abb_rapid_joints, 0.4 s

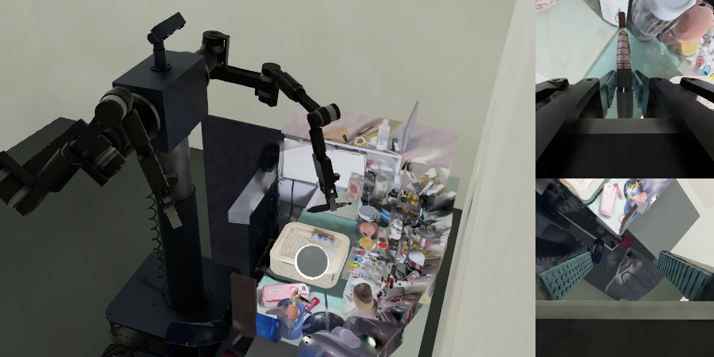R joints 49 -8 -113 99 120 -21, 304 -503 428, 30 2 -95, 60 -78 18, 84. L joints 7 86 -46 104 -73 100, 584 130 96, 26 -3 -97, 57 -81 17, 23. Camera 918 -1470 1321, -28 78 -56, 94 34 0
T_ROB_R: MoveAbsJ [48.8,-8.1,-112.5,99.5,120.0,-21.4], vmax, fine, tool0;
T_ROB_R: g_MoveTo 84.4;
T_ROB_L: MoveAbsJ [7.0,85.6,-46.4,104.1,-72.8,100.1], vmax, fine, tool0;
T_ROB_L: g_MoveTo 22.8;

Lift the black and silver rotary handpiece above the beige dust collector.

T_ROB_L: MoveAbsJ [6.7,86.4,-46.2,104.3,-73.2,98.6], vmax, fine, tool0;
T_ROB_L: g_MoveTo 0.0;
